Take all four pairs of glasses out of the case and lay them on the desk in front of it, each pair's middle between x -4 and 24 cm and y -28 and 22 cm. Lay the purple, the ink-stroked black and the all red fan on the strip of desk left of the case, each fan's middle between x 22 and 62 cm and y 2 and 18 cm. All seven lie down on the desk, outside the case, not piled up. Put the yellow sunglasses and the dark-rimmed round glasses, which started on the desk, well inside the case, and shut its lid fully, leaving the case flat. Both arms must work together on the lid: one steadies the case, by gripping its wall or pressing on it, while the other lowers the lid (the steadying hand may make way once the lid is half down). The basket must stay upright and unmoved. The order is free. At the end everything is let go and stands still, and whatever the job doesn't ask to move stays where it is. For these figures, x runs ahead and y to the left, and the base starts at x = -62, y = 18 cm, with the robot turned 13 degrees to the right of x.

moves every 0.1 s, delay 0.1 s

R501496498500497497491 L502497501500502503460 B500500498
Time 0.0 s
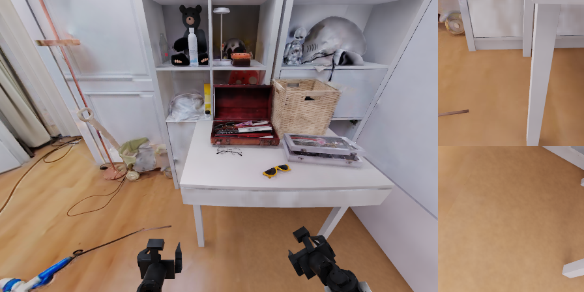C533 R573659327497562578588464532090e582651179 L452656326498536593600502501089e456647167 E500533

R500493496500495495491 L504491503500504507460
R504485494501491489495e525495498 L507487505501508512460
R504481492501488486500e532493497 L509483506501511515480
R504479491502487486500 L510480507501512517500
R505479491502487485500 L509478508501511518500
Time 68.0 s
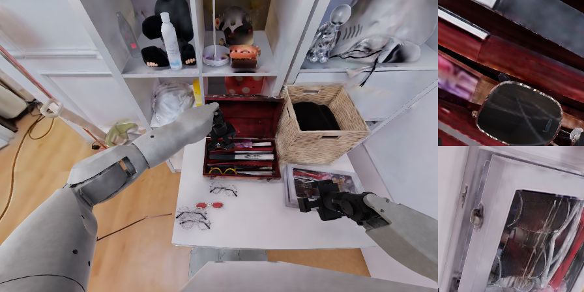C557 R585660296502594534487467593080e654599195 L504678373526596503411526463073e417609291 E500558

L498503502
L498506501
L499507500
L500506499500501499500
L501502499
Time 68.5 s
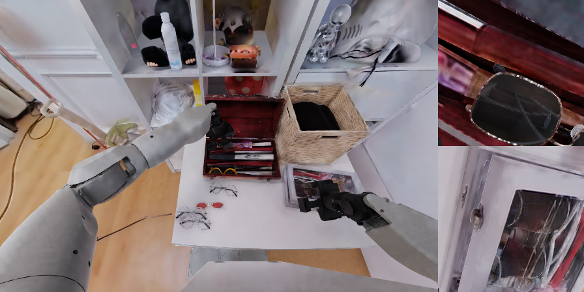C557 R585660296502594534487467593080e654599195 L503680374528596503411527462073e417610291 E500558

hold
hold
hold
L500503499497502500500
L500506499495504500500
L502509499495503500500
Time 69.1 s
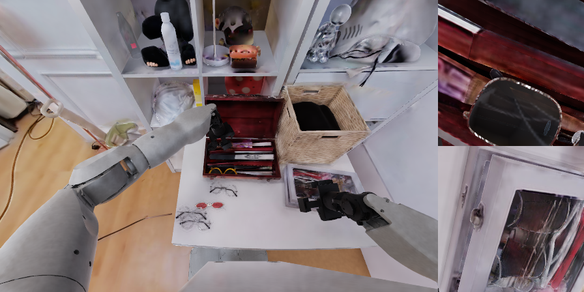C557 R585660296502594534487467593080e654599195 L502683373528596499410526464073e419610291 E500558

L505509499497502499500
L506506500
L504505500
L503505500
L502505500
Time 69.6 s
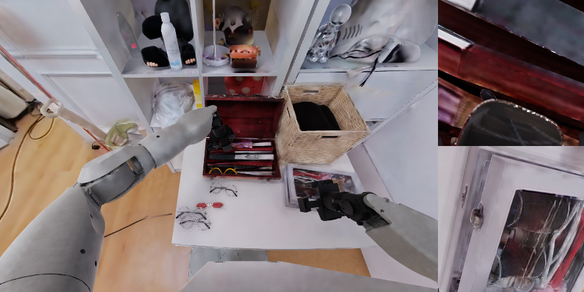C557 R585660296502594534487467593080e654599195 L504687373529596496410525465073e422611292 E500558

L503505500
L503505499
L503505498
L502503498
L501500500
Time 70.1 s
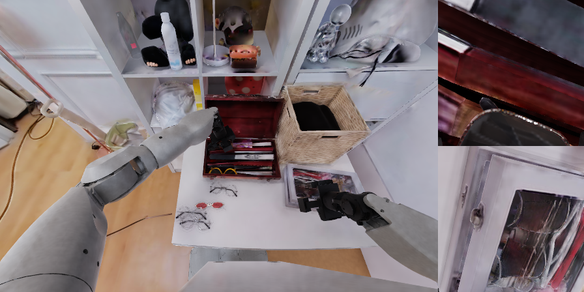C557 R585660296502594534487467593080e654599195 L504689373528596496410525465073e423612292 E500558

L500499500499501500495
L501499500500501500495
L501498501500500500492
L500498500500500500492
L499498500500500500492
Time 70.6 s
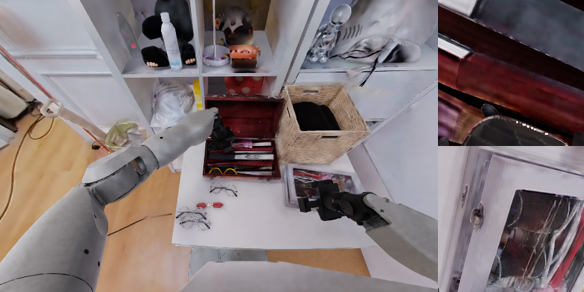C557 R585660296502594534487467593080e654599195 L505689373529596495410526466063e424612292 E500558

L499499500500500500492
L500499500500500500495
L500499500500500500495
L500499500500500500506
hold
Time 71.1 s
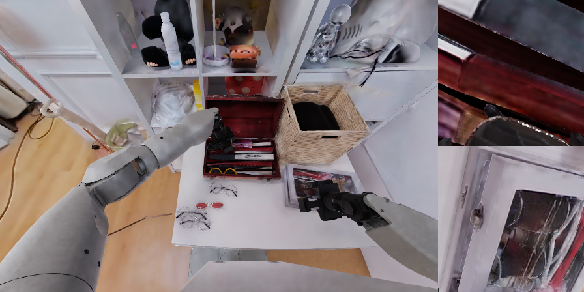C557 R585660296502594534487467593080e654599195 L505689373529596495410526466063e423612292 E500558

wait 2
L501493499
L502487498
L502479494
L502473491
L501470487
L499471485
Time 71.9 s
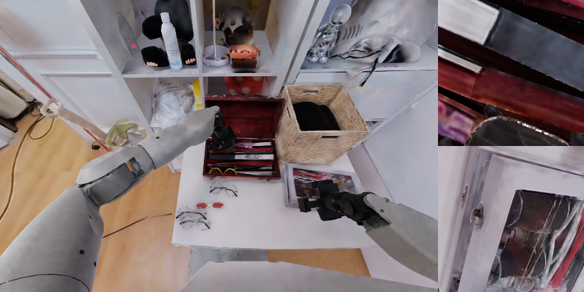C557 R585660296502594534487467593080e654599195 L506681367528596494409525467063e419611291 E500558

L503478479501495501500
L508483474501492502500
L516490469502490502500
L520499466502488503500
L519503470501489503500
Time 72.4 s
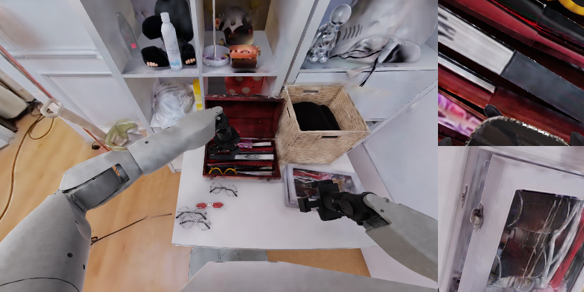C557 R585660296502594534487467593080e654599195 L510673356524597502415522453063e413612287 E500558

L519502471501490503500
L521499471502488503500
L520497474502490502500e509514490
L522498471501490502500e511515490
L523500468501488503500
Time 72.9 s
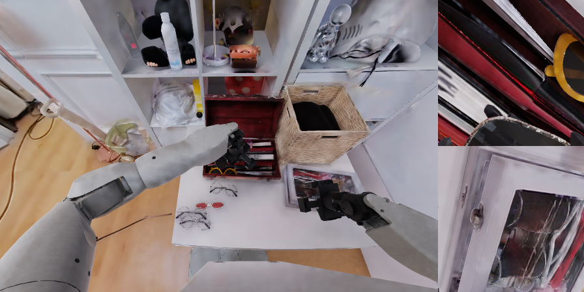C557 R585660296502594534487467593080e654599195 L518674343517598509425518437063e416617283 E500558

L520499472502490502500
L522498472502490502500
L521499471502487503500
L520498475502489502500
L522501472500491502500
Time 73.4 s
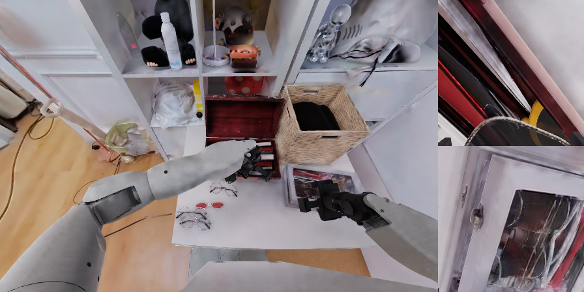C557 R585660296502594534487467593080e654599195 L527675329508599515438517423063e423623281 E500558

L521505472499488503500
L520505475500489502500
L520512475497491502500
L518519476495491503500
L517523478495490503500
